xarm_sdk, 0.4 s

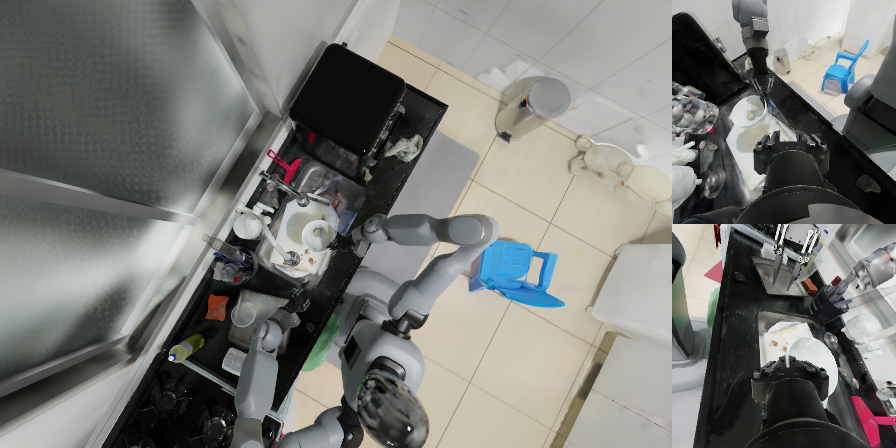R 337 -262 205, 45 50 -74, 89 -14 44, 8. L 323 -93 266, -14 -64 -76, -82 50 -27, 37. Camera 310 -274 1572, 4 -7 -100, -87 -50 0
right.set_servo_cartesian([337.4, -261.6, 204.6, 149.2, -30.3, 97.9])
right.set_gripper_position(66)
left.set_servo_cartesian([323.3, -93.4, 266.3, -160.1, -36.5, -133.8])
left.set_gripper_position(306)

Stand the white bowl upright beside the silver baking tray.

right.set_servo_cartesian([322.5, -250.9, 201.7, 150.5, -31.2, 114.0])
right.set_gripper_position(0)
left.set_servo_cartesian([322.9, -116.0, 258.7, -160.1, -36.5, -133.8])
left.set_gripper_position(297)
